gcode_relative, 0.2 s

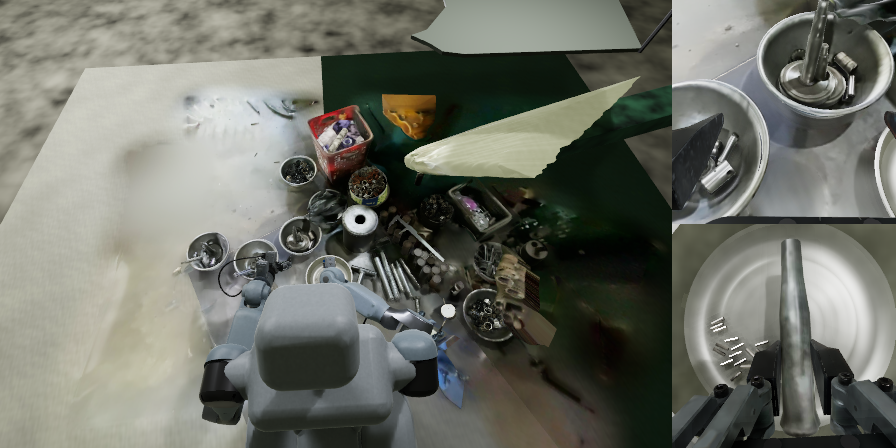R 460 -21 56, 34 3 -94, 1 -100 -3, 21. L 533 200 207, 79 -15 -60, -18 -98 1, 101. Camera -80 -45 1510, 50 -1 -87, -6 -100 -2

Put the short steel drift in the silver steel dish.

T1 G91 G1 X2.0 Y6.1 Z-9.4 A-0.8 B0.1 C1.1 S0.0
